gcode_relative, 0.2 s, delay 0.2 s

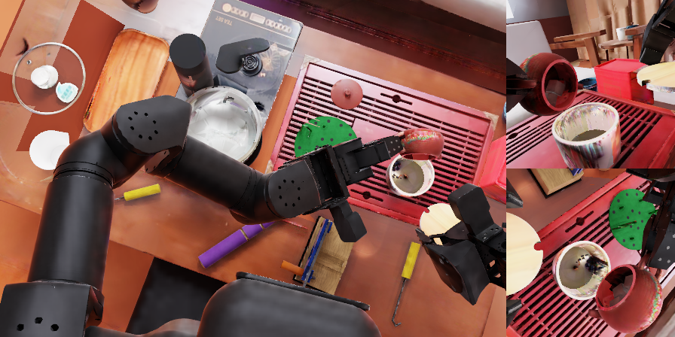R 302 -288 159, 35 35 -87, 71 -71 0, 85. L 421 -175 184, 56 -75 -36, -6 40 -91, 8. Camera 156 37 1252, 15 3 -99, 21 -98 0

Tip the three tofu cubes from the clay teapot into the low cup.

T1 G91 G1 X0.0 Y0.0 Z0.0 A0.0 B0.0 C0.0 S72.4
T2 G91 G1 X-4.7 Y-6.5 Z1.9 A4.9 B-6.1 C-3.5 S0.0
